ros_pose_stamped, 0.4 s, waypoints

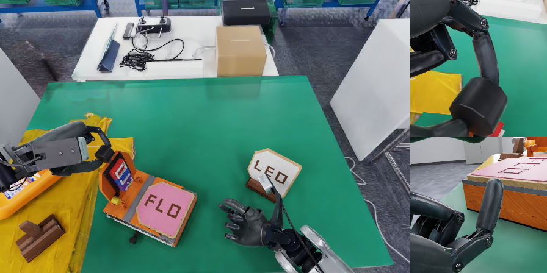R 381 -83 106, 31 91 28, 12 25 -96, 30, tips 76 129 62, 55 130 143, 33 95 74, 11 104 76, -11 113 68. L 442 199 276, 2 -67 -74, -84 39 -38, 27, tips 46 -127 87, 4 -135 149, -10 -96 73, -31 -98 75, -50 -97 68. Camera 153 -23 734, 59 -2 -81, -2 -100 1
right_pose: {position: {x: 0.3813, y: -0.0829, z: 0.1058}, orientation: {x: -0.594, y: 0.088, z: -0.146, w: 0.786}}
right_gripper: {position: 0.0295}
right_thumb: {thumb_x: 0.0761, thumb_y: 0.1292, thumb_z: 0.0618}
right_index: {index_x: 0.0547, index_y: 0.1303, index_z: 0.1431}
right_middle: {middle_x: 0.0328, middle_y: 0.0955, middle_z: 0.0739}
right_ring: {ring_x: 0.0108, ring_y: 0.1041, ring_z: 0.0763}
right_little: {little_x: -0.0114, little_y: 0.1133, little_z: 0.0676}
left_pose: {position: {x: 0.4418, y: 0.1990, z: 0.2764}, orientation: {x: 0.447, y: -0.819, z: 0.321, w: 0.163}}
left_gripper: {position: 0.0273}
left_thumb: {thumb_x: 0.0464, thumb_y: -0.1270, thumb_z: 0.0869}
left_index: {index_x: 0.0036, index_y: -0.1353, index_z: 0.1486}
left_middle: {middle_x: -0.0103, middle_y: -0.0961, middle_z: 0.0733}
left_ring: {ring_x: -0.0309, ring_y: -0.0976, ring_z: 0.0749}
left_little: {little_x: -0.0501, little_y: -0.0972, little_z: 0.0682}

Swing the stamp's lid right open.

right_pose: {position: {x: 0.3811, y: -0.0829, z: 0.1055}, orientation: {x: -0.594, y: 0.089, z: -0.146, w: 0.786}}
right_gripper: {position: 0.0329}
right_thumb: {thumb_x: 0.0754, thumb_y: 0.1295, thumb_z: 0.0613}
right_index: {index_x: 0.0547, index_y: 0.1302, index_z: 0.1431}
right_ring: {ring_x: 0.0108, ring_y: 0.1042, ring_z: 0.0761}
left_pose: {position: {x: 0.4872, y: 0.3109, z: 0.2266}, orientation: {x: 0.444, y: -0.872, z: 0.203, w: 0.012}}
left_gripper: {position: 0.0137}
left_thumb: {thumb_x: 0.0466, thumb_y: -0.1268, thumb_z: 0.0874}
left_index: {index_x: 0.0036, index_y: -0.1352, index_z: 0.1486}
left_middle: {middle_x: -0.0102, middle_y: -0.0960, middle_z: 0.0734}
